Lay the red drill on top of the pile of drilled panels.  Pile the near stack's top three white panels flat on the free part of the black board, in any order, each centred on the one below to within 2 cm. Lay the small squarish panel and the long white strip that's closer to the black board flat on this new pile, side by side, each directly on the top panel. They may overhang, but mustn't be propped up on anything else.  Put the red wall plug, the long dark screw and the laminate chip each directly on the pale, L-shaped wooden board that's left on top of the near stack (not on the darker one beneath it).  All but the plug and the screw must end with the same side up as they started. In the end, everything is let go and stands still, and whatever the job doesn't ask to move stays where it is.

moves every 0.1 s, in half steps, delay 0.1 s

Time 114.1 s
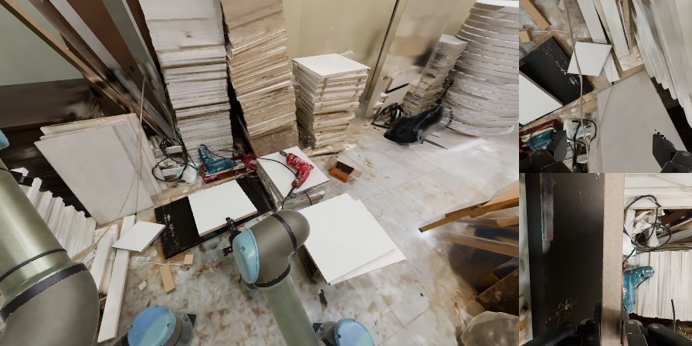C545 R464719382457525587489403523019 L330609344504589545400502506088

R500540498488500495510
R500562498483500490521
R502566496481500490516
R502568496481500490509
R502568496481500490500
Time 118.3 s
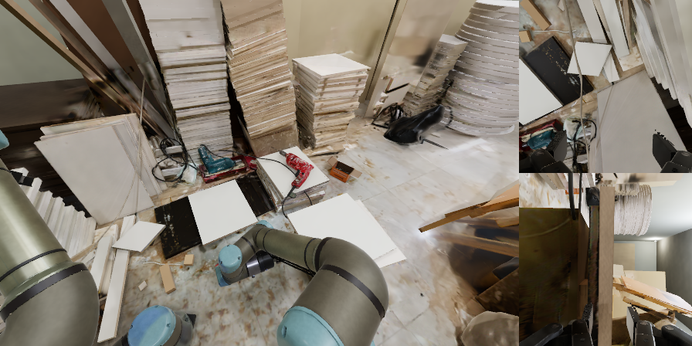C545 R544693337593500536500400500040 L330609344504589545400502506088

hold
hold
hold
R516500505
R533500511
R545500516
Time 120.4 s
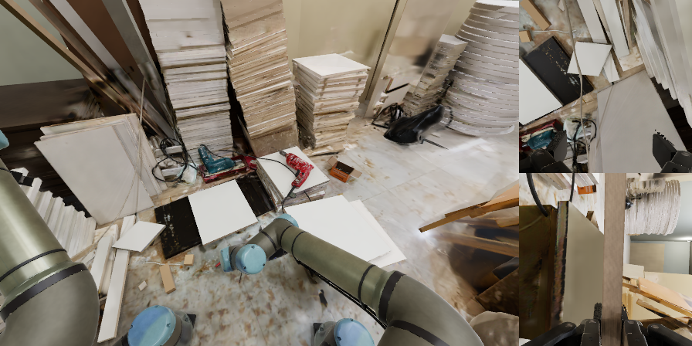C545 R550677339591523534521403509019 L330609344504589545400502506088

R513402507487500535490
R519400510485500537490
R529402511485500537490
R533404513485500537490
R541408516485500539490
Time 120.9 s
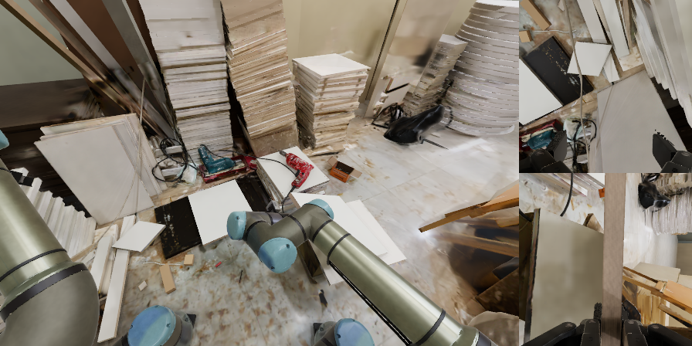C545 R554655340581551530547414520019 L330609344504589545400502506088

R543410518485500539490
R550414523485500539490
R554418523485498539490
R564422528487500539490
R568426528487500539490
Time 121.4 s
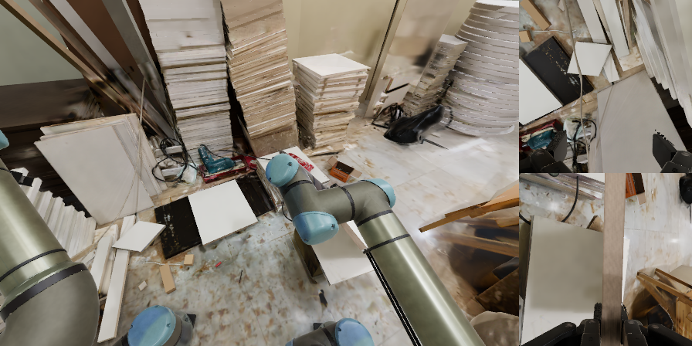C545 R565636345560577521571436531019 L330609344504589545400502506088

R575432533485500537490
R579438533485500537490
R583444535485500537490
R587448536485500537490
R585458536487500535490
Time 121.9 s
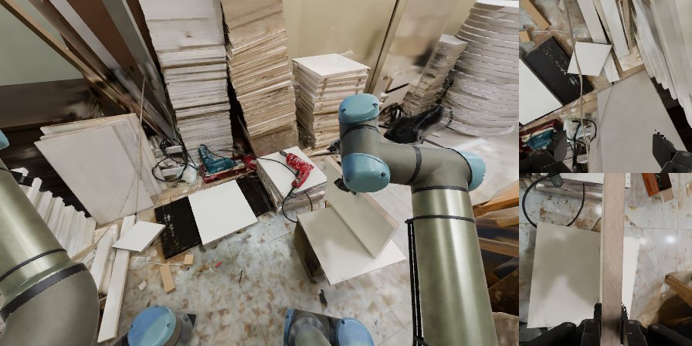C545 R582621353534594510586465537019 L330609344504589545400502506088

R581464533487500531490
R548480520492500519490
R521490508497500508490
hold
hold
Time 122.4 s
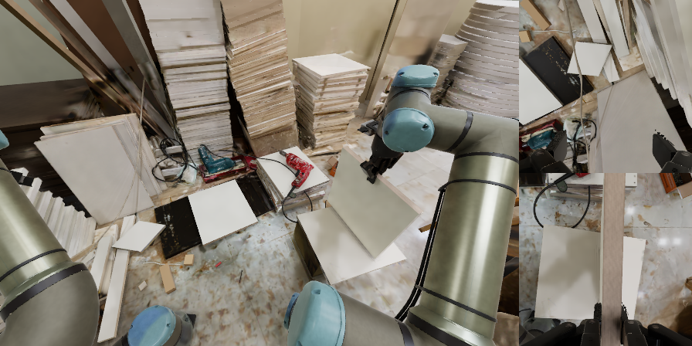C545 R594616358517599503591483539019 L330609344504589545400502506088

hold
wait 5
R482498500500492500490
R464496501498486500490
R433492504498472502490
R419492505498466504490
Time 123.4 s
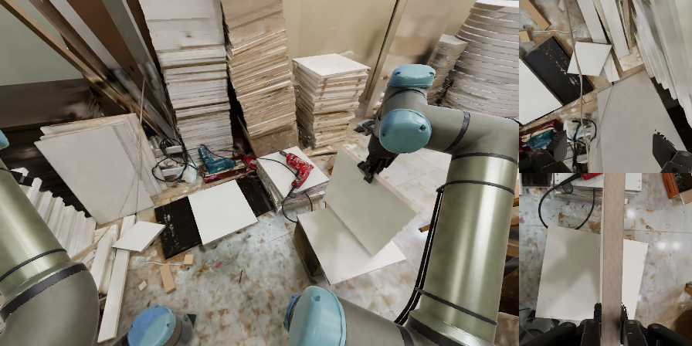C545 R590615358517598504588483544019 L330609344504589545400502506088

R391490508497454506490
R377488509495450506490
R360488516496444504490
R358492521496442504490
R353496529496442504490
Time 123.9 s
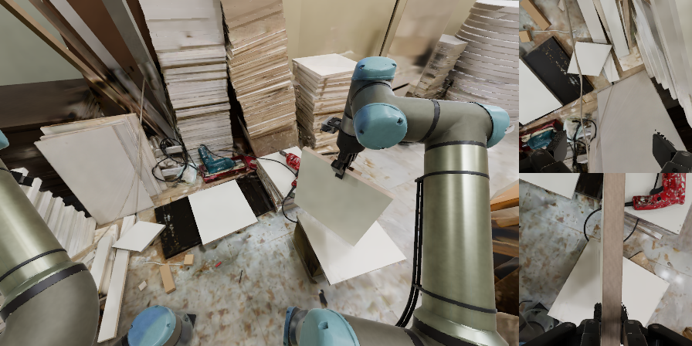C545 R564613360512599507566487574019 L330609344504589545400502506088

R354496533496444504490
R354500537498446502490
R356502541498446500490
R355506545500446500490
R357506548500446500490
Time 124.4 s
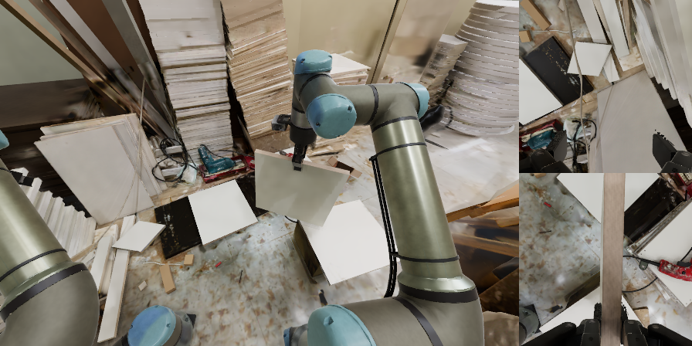C545 R531612368507599509528489595019 L330609344504589545400502506088

R357510548500448500490
R357514550500450500490
R359530548502452500490
R363540546502456500490
R368558542502460500490
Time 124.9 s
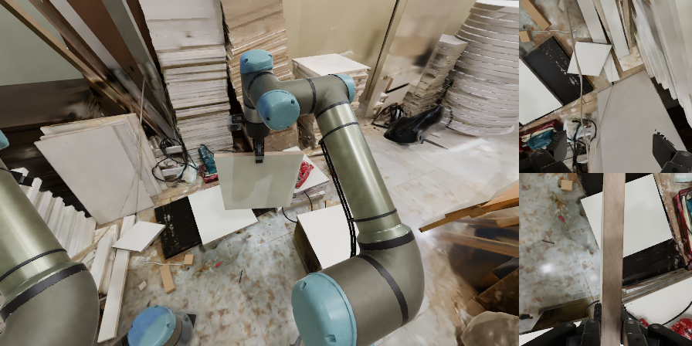C545 R498616379502599512489488599019 L330609344504589545400502506088

R372568545504464502490
R378584539504468502490
R384590538506472503490
R392594539506476503490
R400594545508478503490
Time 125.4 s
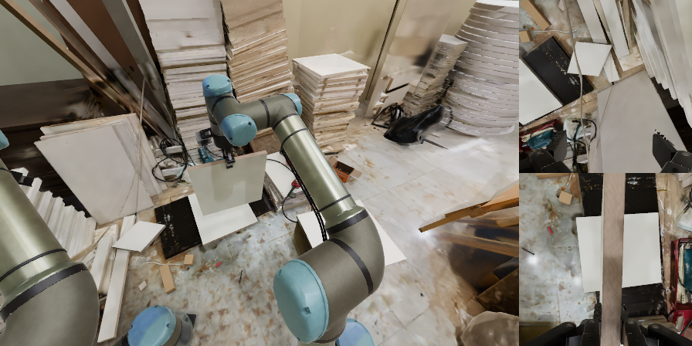C545 R470633389497599516464484592019 L330609344504589545400502506088

R419588555512486505490
R434584562514492505490
R454574566515498507490
R460570565513498507490
R493562513519498510490
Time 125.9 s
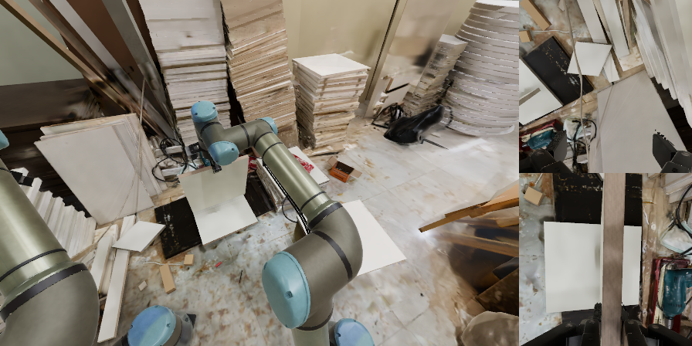C545 R454651403491596525457473586019 L330609344504589545400502506088

R519556466525500512490
R546548412529500515490
R547538402531500517490
R552542394531500515490
R549546398531500515490
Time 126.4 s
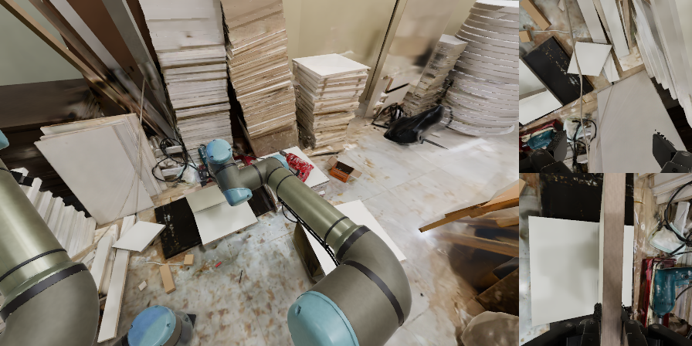C545 R460664391482588544461452579020 L330609344504589545400502506088

R547556402533500515490
R547562406533500517490
R539574419534500519490
R534582431534500519490
R517590461537498517490
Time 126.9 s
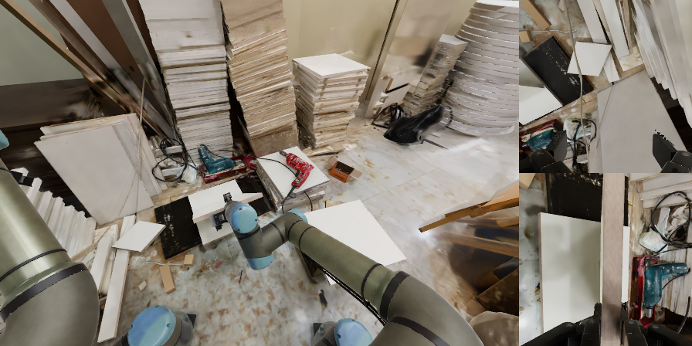C545 R471678370471570566469428562019 L330609344504589545400502506088

R505594484535500517490
R495600510535500517490
R491604513535500517490
R488610523535500515490
R486612525535500515490
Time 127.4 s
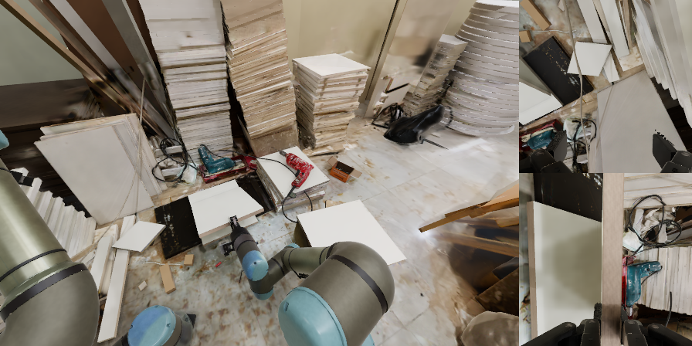C545 R471699369463542582481409538019 L330609344504589545400502506088

R486598527529500515490
R488580523523498512490
R493544513512498505490
R498520504
hold
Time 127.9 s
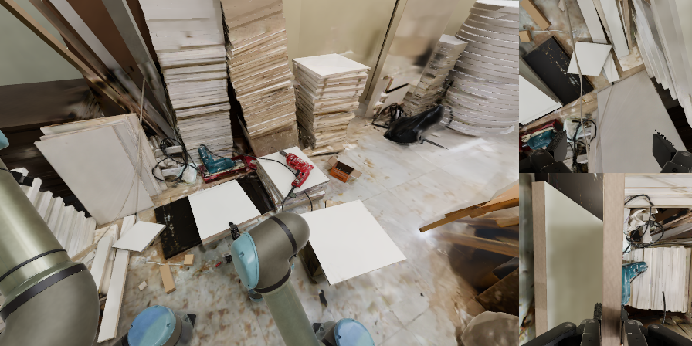C545 R469716374459522589490403520019 L330609344504589545400502506088

hold
hold
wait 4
R500518500492500499514
R500536500486502497513
R500554500482502494525
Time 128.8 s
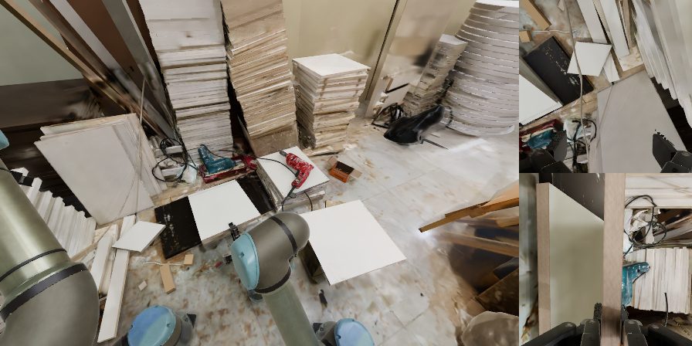C545 R468718374459525588489403523022 L330609344504589545400502506088

R502560500483502492520
R500566500481500492511
R502566502479500490500
R502556502483500492500
R502546502487500493500
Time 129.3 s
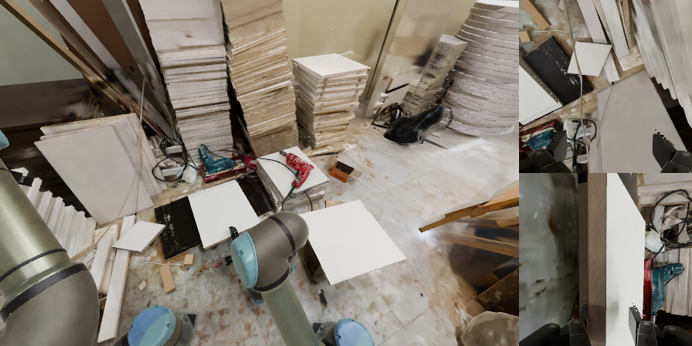C545 R469732374462541583483409537044 L330609344504589545400502506088

R507524485492500497500
R515512467
R520494460
R517482465
R507468487
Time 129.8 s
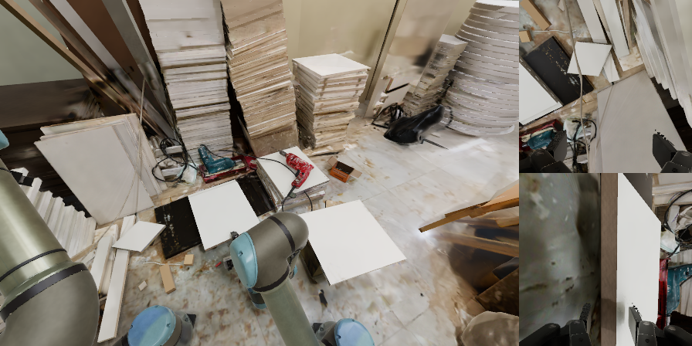C545 R471735368463545581481411541044 L330609344504589545400502506088

R498462504
R490474525
R487488533
R483502537
R483502537
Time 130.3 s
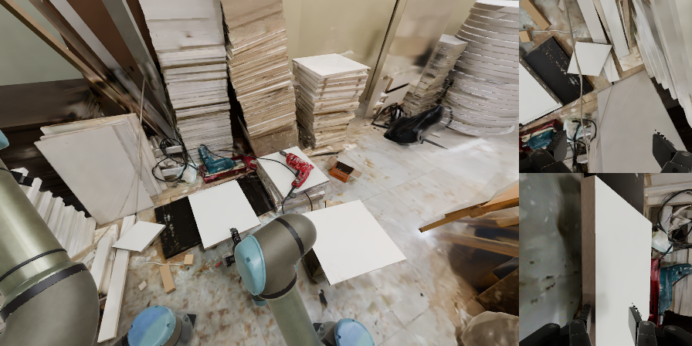C545 R470729371463545581481411541044 L330609344504589545400502506088

R483504535
R485504533
R492504519
R497504510
R502506502
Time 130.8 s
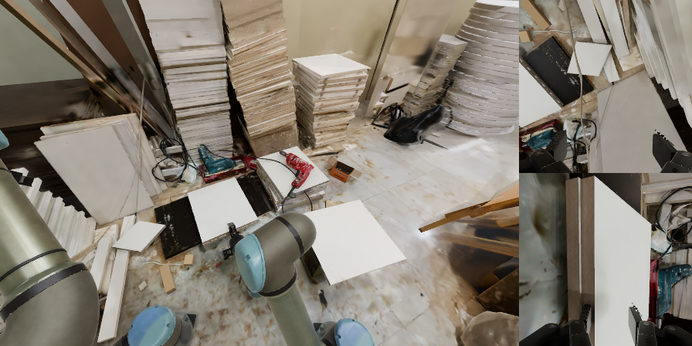C545 R466729377463545581481411541044 L330609344504589545400502506088

R500504500
R502504500
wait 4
R502488482
R503474464
R512464451494516499500
R520464452486532497500
R530468456480548494500
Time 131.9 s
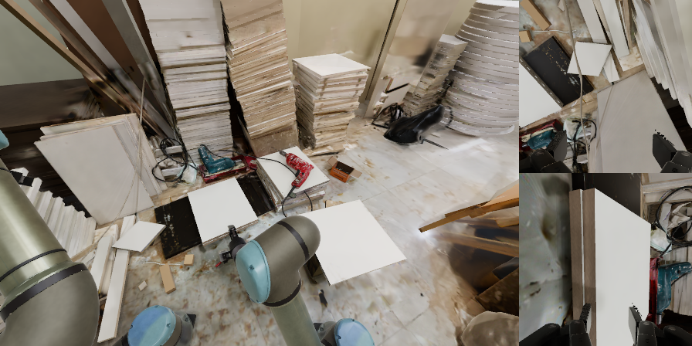C545 R468726371468548582483412545044 L330609344504589545400502506088

R535472463478552494500
R547470466482558496500
R557464467488560497500
R569456468498562496500
R575454469504562496500
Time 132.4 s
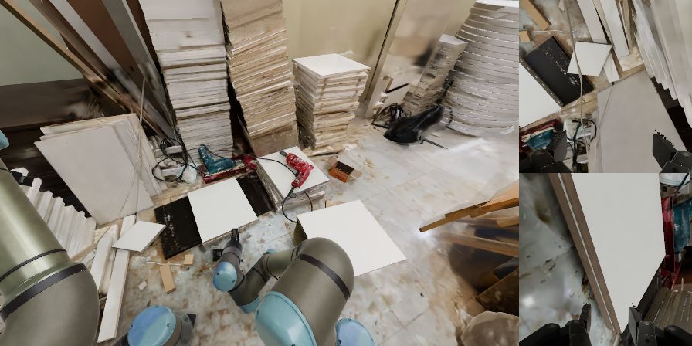C545 R479720363506560580503420560044 L330609344504589545400502506088

R581450469508562497500
R581450469510562497500
R581450469510562495500
R581452467510560495500
R581450467508560497500
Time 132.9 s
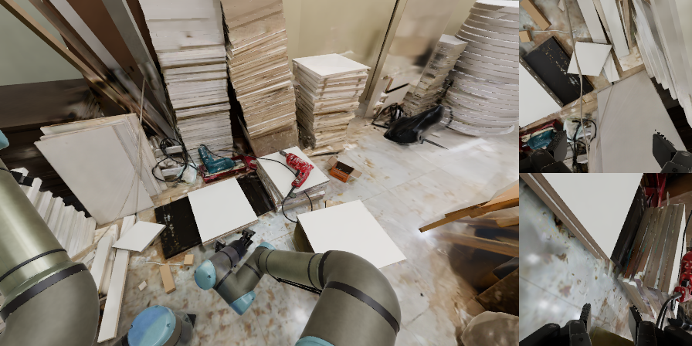C545 R498709355547554570527416547044 L330609344504589545400502506088

R581450467508562497500
R587452466511562493500
R594454464511560491500
R604460459514554483500
R610464458514548477500
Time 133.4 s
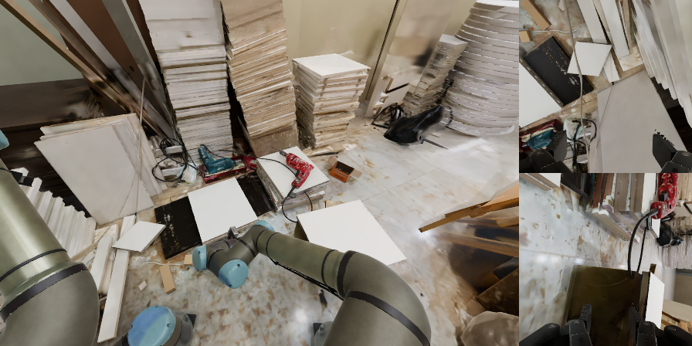C545 R518699347578546542539411524044 L330609344504589545400502506088

R616476456517536469500
R616484458515528465500
R605498467513516461500
R594506480514508459500
R569514496512498461500
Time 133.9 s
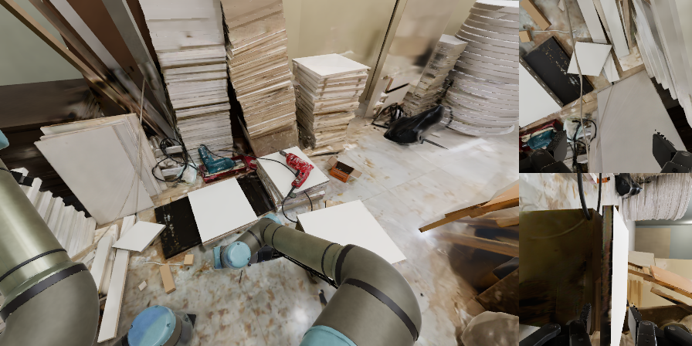C545 R544695338595519525518402505044 L330609344504589545400502506088

R552518507511494467500
R523512508506494480500
R512506503503498492500
hold
hold
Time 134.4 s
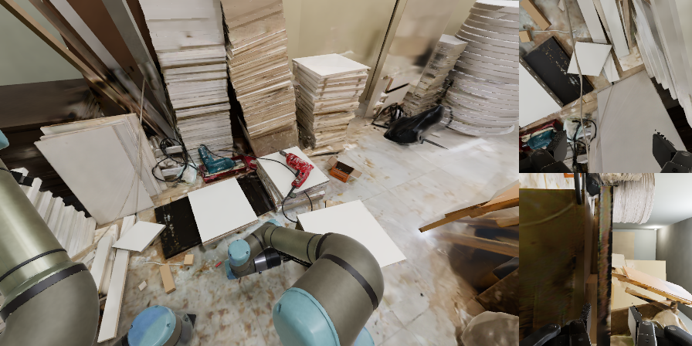C545 R552697338596500528500400500044 L330609344504589545400502506088

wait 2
R514500505
R529500511
R543500514
R543500514
R539498512
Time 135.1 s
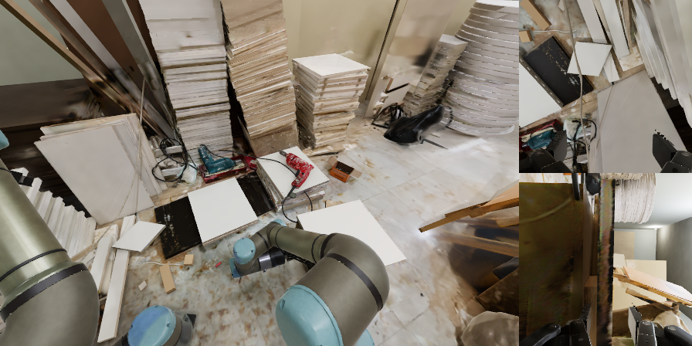C545 R558698340596500528500400500044 L330609344504589545400502506088

R537498511
R524504506500500500479
R510510503500500500479
R500500500500500500480
R500500500500500500494
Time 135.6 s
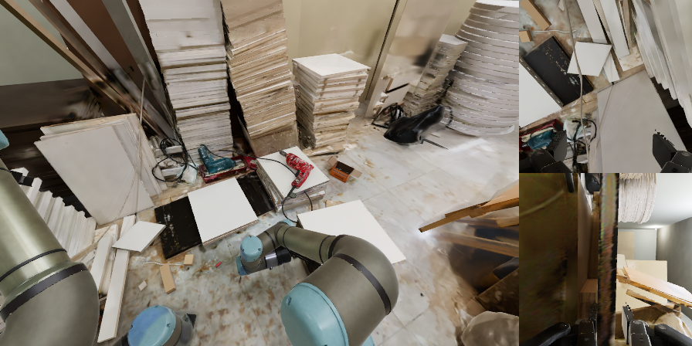C545 R563698342596500528500400500026 L330609344504589545400502506088

R496490500
R496498500
hold
hold
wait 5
R500500500500500500487
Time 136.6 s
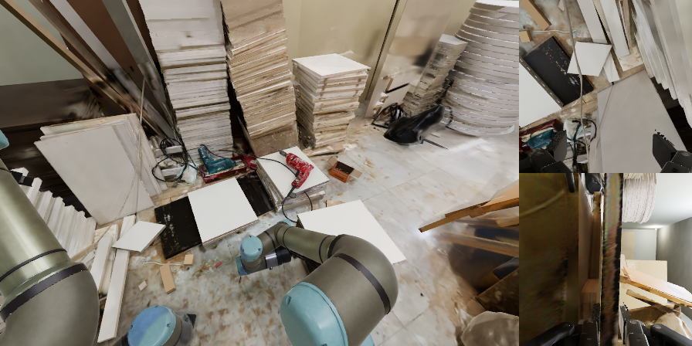C545 R563698342596500528500400500023 L330609344504589545400502506088

R500502500500500500487
R492488497497500506478
R484476495497500512481
R463464489495500514481
R449466483495500512481
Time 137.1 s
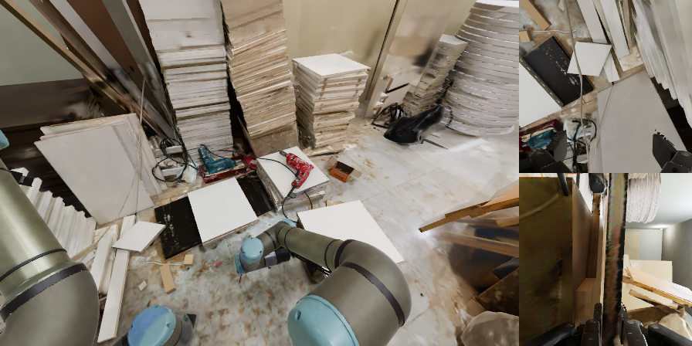C545 R560695341596504528504400501020 L330609344504589545400502506088

R441454483495500516490
R445444483494500520490
R461422488494500528490
R476412494491500529490
R496402498491500533490
